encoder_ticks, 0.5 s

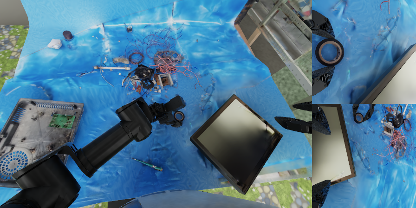R joints 27 -25 -46 -147 33 70 97, 270 -451 291, 53 19 -83, 39 -92 4, 92. L joints -23 10 -57 -80 0 32 -31, 363 -167 13, 13 -71 -69, -98 -18 0, 59. Camera 148 42 679, 40 -12 -91, -9 -99 9
2357,1760,1519,378,2419,2843,3149,92,1786,2165,1399,1137,2049,2416,1695,59

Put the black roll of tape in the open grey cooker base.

2357,1760,1519,378,2419,2843,3149,92,1789,2181,1405,1078,2051,2461,1689,19
